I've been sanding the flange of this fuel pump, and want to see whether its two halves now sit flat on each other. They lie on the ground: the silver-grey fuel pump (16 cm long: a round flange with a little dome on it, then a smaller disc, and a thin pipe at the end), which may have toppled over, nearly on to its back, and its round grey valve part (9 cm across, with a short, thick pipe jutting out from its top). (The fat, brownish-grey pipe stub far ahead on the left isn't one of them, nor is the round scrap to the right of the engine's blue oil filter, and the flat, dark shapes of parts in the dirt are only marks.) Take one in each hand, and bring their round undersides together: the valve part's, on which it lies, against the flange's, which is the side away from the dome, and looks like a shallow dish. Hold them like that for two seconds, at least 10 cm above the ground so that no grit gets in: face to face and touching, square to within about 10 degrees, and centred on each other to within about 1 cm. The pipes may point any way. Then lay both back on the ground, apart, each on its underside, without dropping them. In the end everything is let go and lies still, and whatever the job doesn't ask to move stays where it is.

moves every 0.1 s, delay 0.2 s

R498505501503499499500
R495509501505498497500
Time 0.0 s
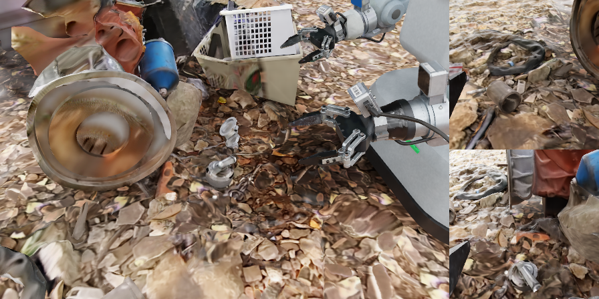C539 R537608480412527462461502592102e684550536 L526601374403521493493503600102e691582382

R488518503511496495500e481514521
R484524504515495494500e473521525
R479529504519492492494
R478535505521491490494
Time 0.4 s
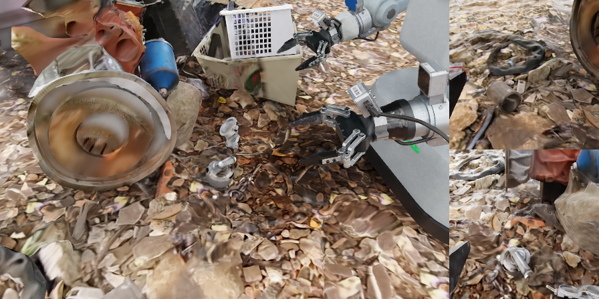C539 R535615481415537462457494590102e679554541 L526601374403521493493503600102e691582382

R475534507522489491493
R477534506521488491500
R477533508521487492495
R478534509520486491500
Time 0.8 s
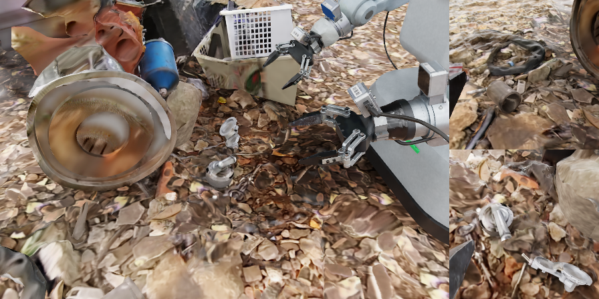C539 R528631483427560466444476579096e662565551 L526601374403521493493503600102e691582382

R479534511519484490495
R479534512519483491500
R480535514519483490495e481549456
R482538514518484487500e464538473
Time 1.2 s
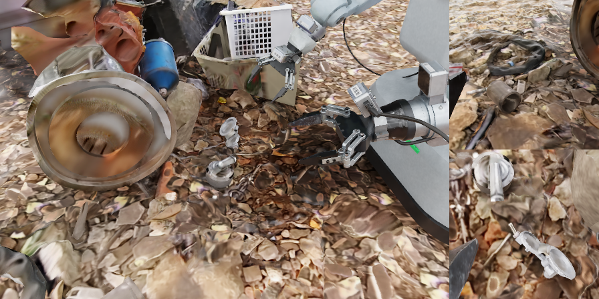C539 R521646486443577471425465556091e639573560 L526601374403521493493503600102e691582382

R476536518517483488495e441516501
R477533518516482489500
R482534518514480489500
R482534518513479488500e446502499
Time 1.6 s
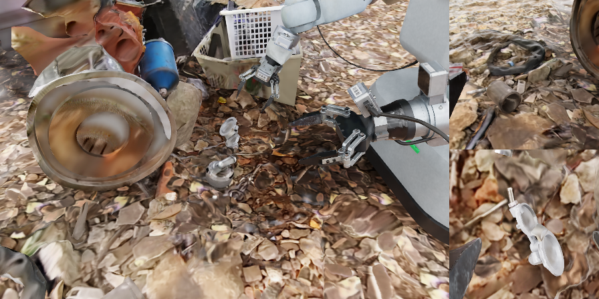C539 R516662492463591480409468526086e624584553 L526601374403521493493503600102e691582382

R484531519512482489500e456506490
R485526514510485490500
R490519510507490493495
R492512507505494496495
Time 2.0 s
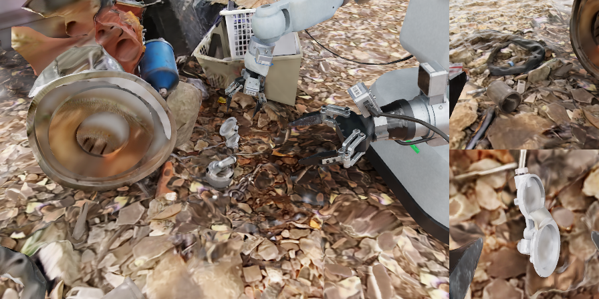C539 R512675499482598489402482495085e604584554 L526601374403521493493503600102e691582382

R498507503502497498500
R500503500
hold
hold
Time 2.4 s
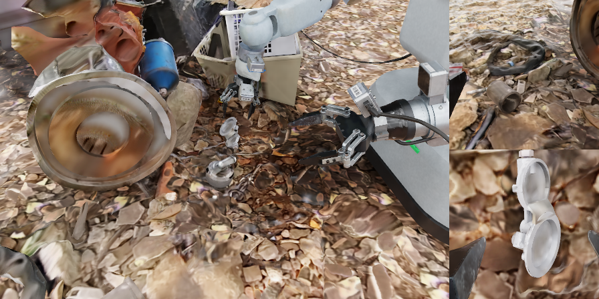C539 R509679502488599494402487486081e596584552 L526601374403521493493503600102e691582382

hold
R498505500
R496508500
R493515501500501499500
R490520501501501498500
R491520502
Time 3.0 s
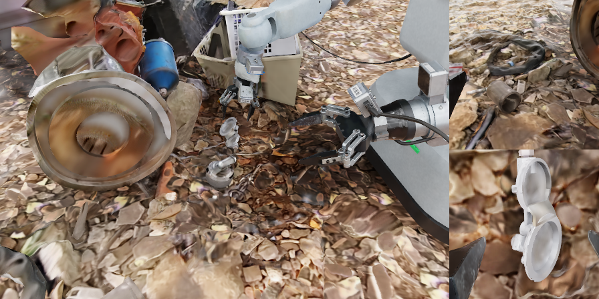C539 R509681502488599493402487486081e596585552 L526601374403521493493503600102e691582382

R493518502
R496516502
R497514501
R497513500
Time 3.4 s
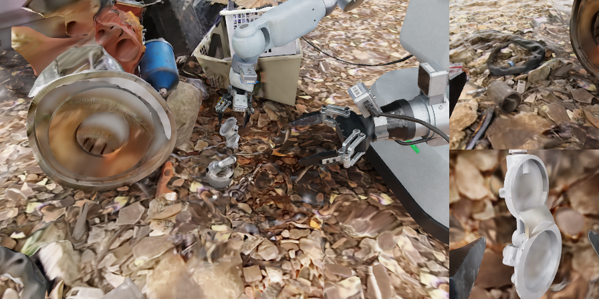C539 R506689502490599494401489487081e593587547 L526601374403521493493503600102e691582382

R497513500
R498513500
R497512501
R497509501
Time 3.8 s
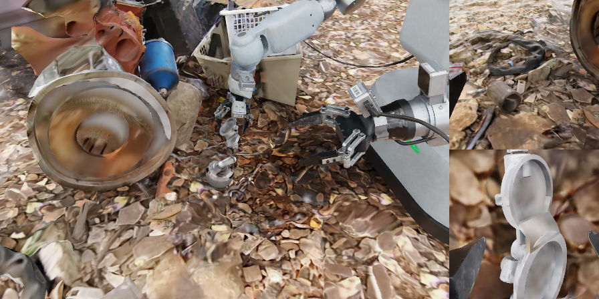C539 R505694502490599494401489487081e592589544 L526601374403521493493503600102e691582382

R498506501
R498502501
hold
hold
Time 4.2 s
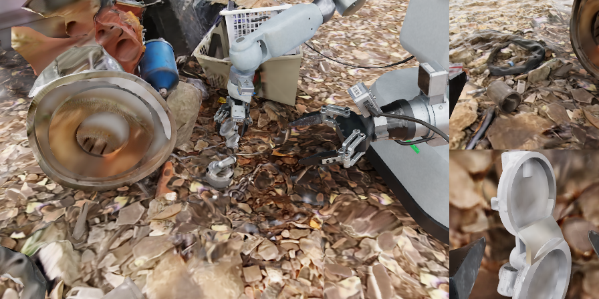C539 R505698502490599494401489487081e591589542 L526601374403521493493503600102e691582382

hold
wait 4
R500500500500500500460
R500500500500500500460
R500500500500500500460
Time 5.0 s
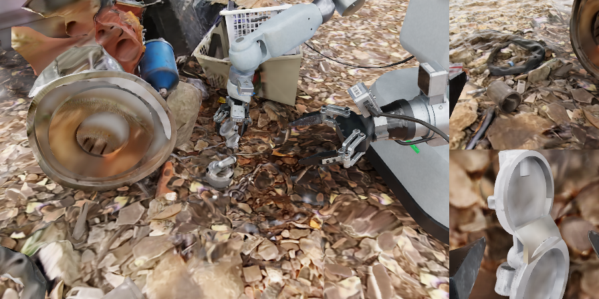C539 R504698502490599494401489487076e591590542 L526601374403521493493503600102e691582382

R500500500500500500460
R501500500500500500460
R501501500500500500462
R501501500500500500462
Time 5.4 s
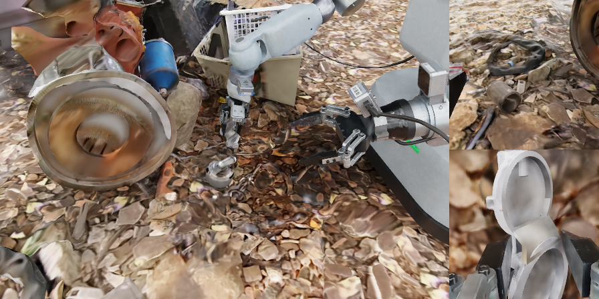C539 R504697502490599494401489487039e591590542 L526601374403521493493503600102e691582381

R500500500500500500462
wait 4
R501496499 L501501501501501499500
R501491499 L501503502502502498500
R502480497498502501490 L503505502503504496500
R501471496497503502490 L504507503505505495500e501494479
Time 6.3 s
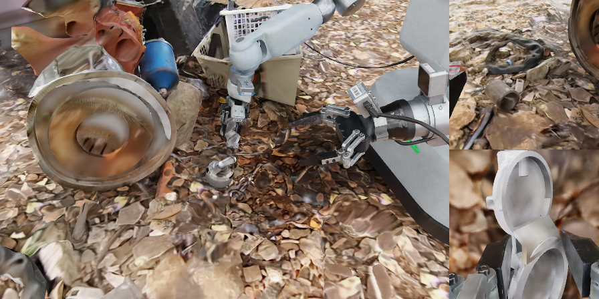C539 R505697501490599494401489487039e591589543 L526602374403522494494502600102e691582381

R504468488493505504490 L506509504506507493494e500493475
R506467479488508506490 L507513506508509491494
R509471472483512508490 L507512505509510490491
R510475469481514510490 L507512504509510490494
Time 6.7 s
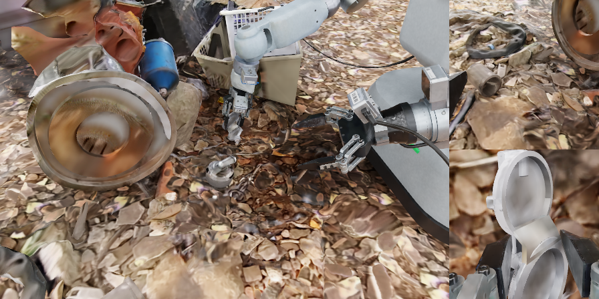C539 R506687497486598488401485494039e597588546 L528606377405531505503493600099e690580374

R513477465479515509490 L507513504509510490492
R515478463478515508490 L507516505509511489494
R514477463477515505490e551511474 L508518505510511489492e485488457
R515476461476514502490e545510470 L509520505511511489494e483483451
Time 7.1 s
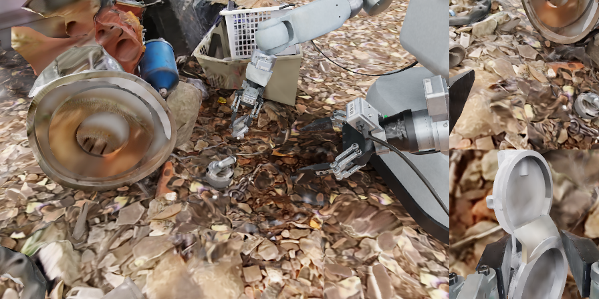C539 R510677483470589466405475518039e615591545 L531612381413543525517477596090e687578364

R513475460475513498490 L512525508510513487491
R512475460475512496490 L512526510511513486494
R512476460476511493490 L510523509512512487491e471483457
R514478459477511490490 L509522509512512487494e467479454
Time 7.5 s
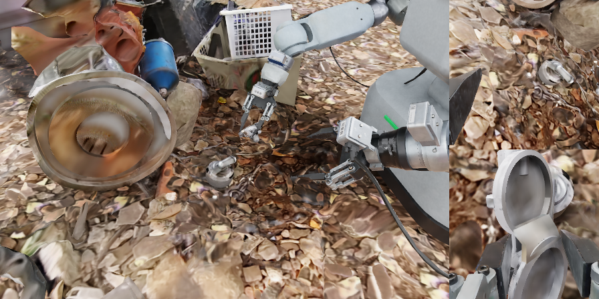C539 R515669469462576447410483541039e631594536 L535618385426550545526460588083e682574349

R513478459478509487490 L510523508510513487491
R513478459478508485490e502503488 L509520509511512487494
R511479461480507483490e496503494 L506518510511511488492e461492475
R511481463482506482490 L504517511510511489495e457489474
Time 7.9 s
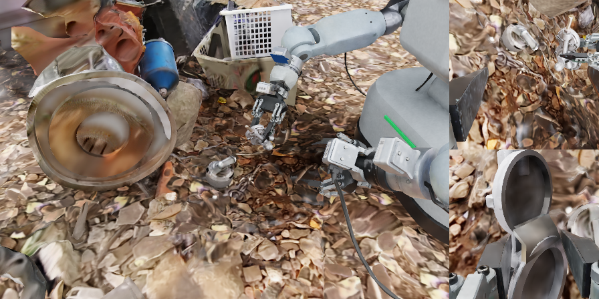C539 R521658450463559428419517556039e638597523 L541627392448551568533438572072e667568333

R510481462483506480490 L503518514507510490494
R510481462484506478490e477498525 L500517518507508491500
R508482465485505477490e453485574 L497515521507507492495e459498490
R515489468487503474490e438478584 L496515521506507492500e458498492
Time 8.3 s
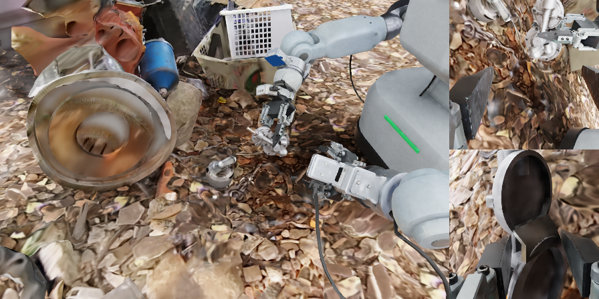C539 R525653438470551419432548556039e637599518 L543632397464548580533426559066e654566326

R520492466488502473490e443480560 L497514518505507493495
R519493468489502473490e451485539 L497512517504506495500
R514495477492501481490e467491520 L497510512503503496500
R507496486496500491490 L498506507502502497500
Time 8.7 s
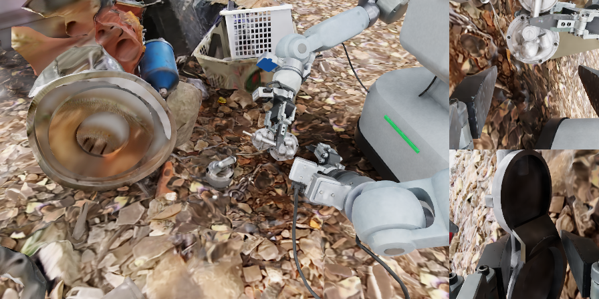C539 R527646425478542412458578547040e621594539 L542638407479542588530417547061e638567323

R501496494498500496490 L499504503e489495496
R498495497e494499502 L499501501e493495496
R497494498 L501502499
R498496499
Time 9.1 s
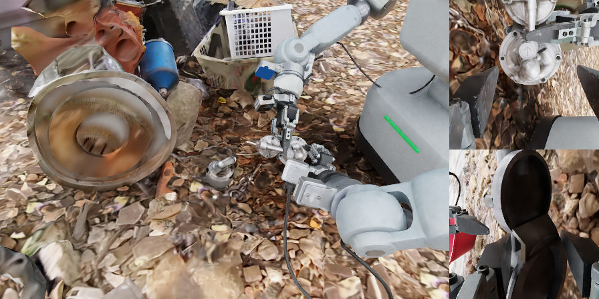C539 R531646420483541410470585544040e614592543 L541639410482540590528414543059e632567324

R498495499
R498495499
R498495499
R498497499
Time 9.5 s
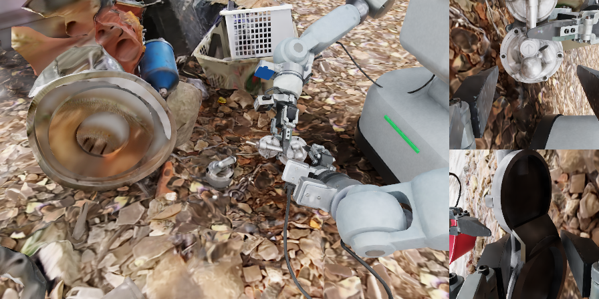C539 R531646420483540410470585544040e613592544 L541640410483540590528415544059e631567323

R499498499
hold
hold
hold
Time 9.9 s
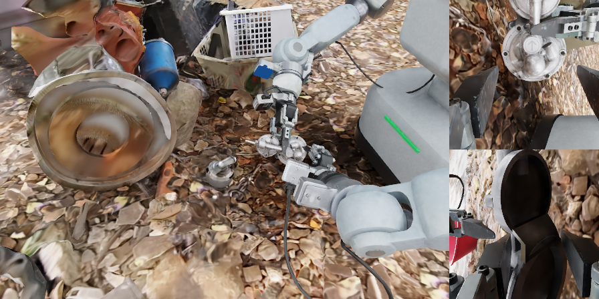C539 R530645420483540410470585543040e613592544 L541640410482540590528415544059e631567323

L501502503
L503504507
L506508516501501500500
L510510522501502500500e489498499
L508510522e486496498
L507510518
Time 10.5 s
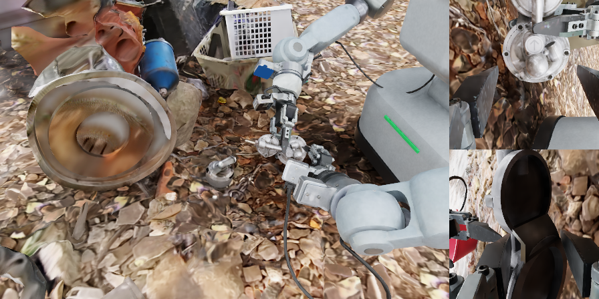C539 R530645420483540410470585543040e613592544 L542642413482540590528415544059e631568324

L502506516
L501503515
L500502510e488496499
L501502508e486493496
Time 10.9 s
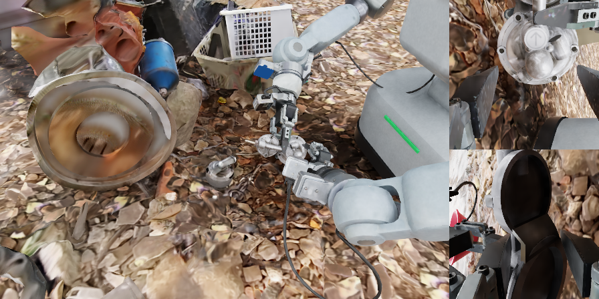C539 R530645420483540410470585543040e613592544 L543645419483541590529415544059e628567324

L502502503
L501501502
hold
hold
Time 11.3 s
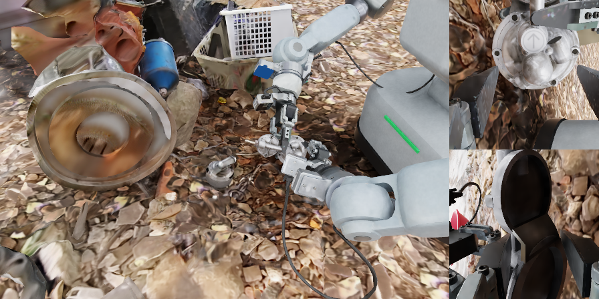C539 R530645420483540410470585543040e613592544 L543646422483540590529415543059e625566323

L500500501500501499460
L500500501500501499460
L500499500501500500460
L501500500500500500470
